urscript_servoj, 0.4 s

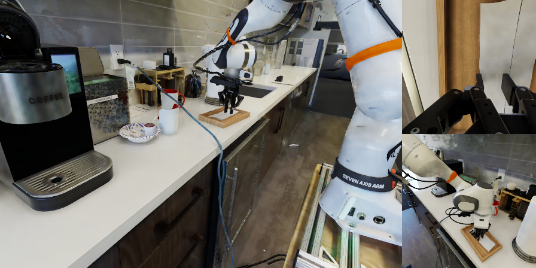R joints -9 28 -24 -109 17 136 52, 537 -330 38, 1 0 -100, 100 -10 1, 30. Camera 86 638 375, 48 -77 -41, -83 -55 6
servoj([-0.1568, 0.4894, -0.4180, -1.9074, 0.2907, 2.3800, 0.9066])
rq_move(169)

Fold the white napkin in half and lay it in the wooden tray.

servoj([-0.0856, 0.3219, -0.4748, -1.9106, 0.1867, 2.2285, 0.9888])
rq_move(54)
